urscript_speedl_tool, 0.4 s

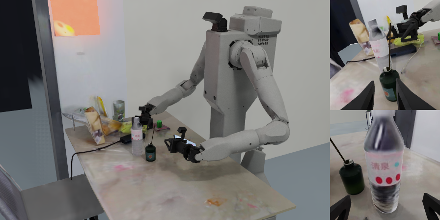R -155 789 1841, -17 17 -97, -99 0 17, 89. L 16 755 1583, -64 0 77, 74 24 62, 26. Camera 926, 0 34 94, 100 0 0

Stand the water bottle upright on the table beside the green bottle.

halt
